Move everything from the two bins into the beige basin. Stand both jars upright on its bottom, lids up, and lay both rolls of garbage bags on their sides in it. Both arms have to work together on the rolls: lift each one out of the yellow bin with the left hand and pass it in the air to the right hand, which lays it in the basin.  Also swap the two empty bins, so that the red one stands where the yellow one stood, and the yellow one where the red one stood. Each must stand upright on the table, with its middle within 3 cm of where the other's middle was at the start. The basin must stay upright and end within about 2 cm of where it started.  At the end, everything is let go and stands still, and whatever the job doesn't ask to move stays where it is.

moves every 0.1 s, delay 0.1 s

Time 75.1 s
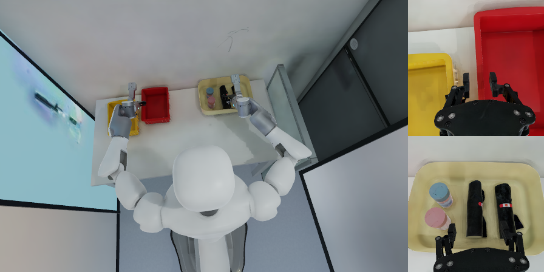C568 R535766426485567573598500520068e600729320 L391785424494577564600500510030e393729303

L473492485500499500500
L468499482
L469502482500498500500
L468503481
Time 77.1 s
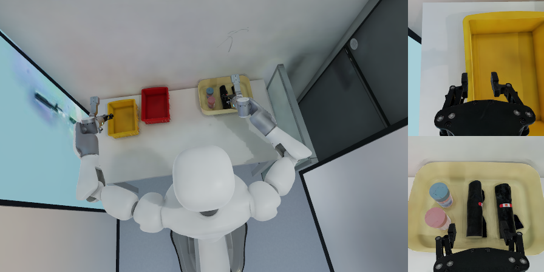C568 R535766426485567573598500520068e600729320 L346781398489576564599500517034e377723281

L492501495499499500500
L492501495
L494500496
L496501497
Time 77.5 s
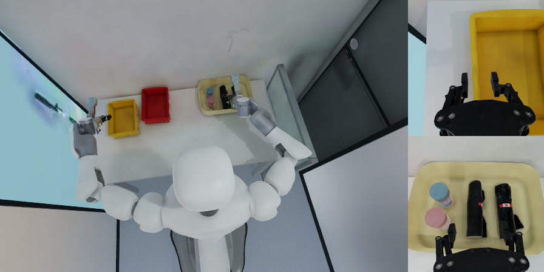C568 R535766426485567573598500520068e600729320 L343781397489577563598500518034e377722280

L498501498
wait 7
L499507502
L499514505
L501520506500500500496
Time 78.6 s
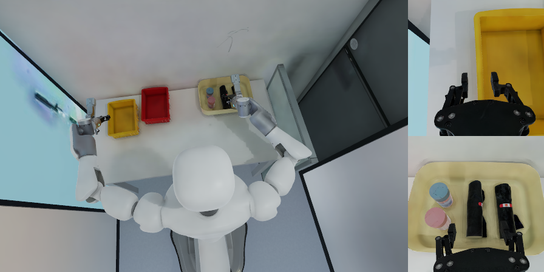C568 R535766426485567573598500520068e600729320 L341782396488577563598500518034e377722281

L502520506
L501517504
L501514504
L501512503
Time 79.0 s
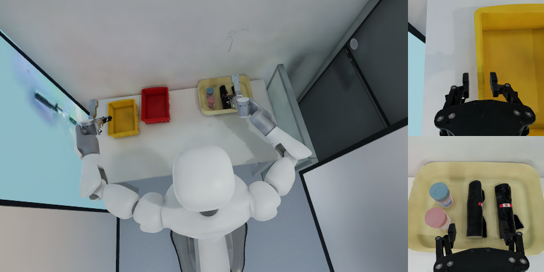C568 R535766426485567573598500520068e600729320 L341789398488576564598500518031e379725284

L502510503
L502509503
L503507502
L502507501
